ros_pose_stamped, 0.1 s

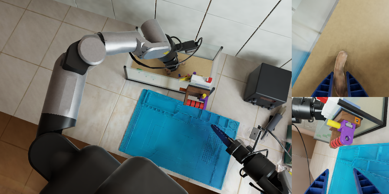R 401 -101 115, 18 96 -24, 37 -29 -88, 38. L 552 192 42, 30 -22 -93, -57 -82 1, 19. Camera 127 12 1055, 21 17 -96, 64 -77 0
right_pose: {position: {x: 0.4009, y: -0.1011, z: 0.1150}, orientation: {x: -0.780, y: -0.097, z: -0.189, w: 0.589}}
right_gripper: {position: 0.0379}
left_pose: {position: {x: 0.5522, y: 0.1922, z: 0.0416}, orientation: {x: 0.938, y: -0.292, z: 0.179, w: 0.060}}
left_gripper: {position: 0.0195}

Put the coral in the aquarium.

right_pose: {position: {x: 0.4009, y: -0.1012, z: 0.1150}, orientation: {x: -0.780, y: -0.097, z: -0.188, w: 0.589}}
right_gripper: {position: 0.0382}
left_pose: {position: {x: 0.5534, y: 0.1922, z: 0.0387}, orientation: {x: 0.938, y: -0.292, z: 0.180, w: 0.060}}
left_gripper: {position: 0.0000}
